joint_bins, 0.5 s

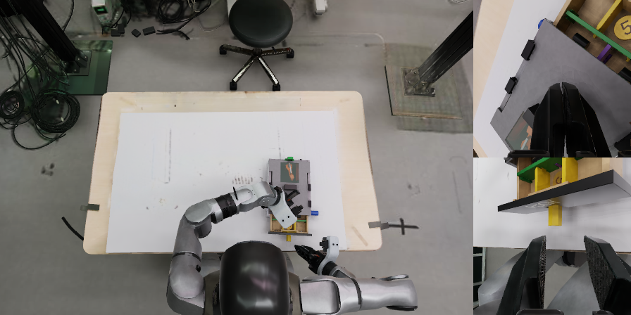R joints -8 -80 94 -16 105 -38 25, 112 -168 65, 56 56 -61, -1 -73 -68, 29. L joints -69 10 -74 28 15 -5 -45, 240 -142 97, -1 -60 -80, -46 71 -53, 0. Camera 65 38 1115, 31 -1 -95, -1 -100 1

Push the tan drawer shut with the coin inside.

128 128 128 128 128 128 128 92 128 128 128 128 128 128 128 0
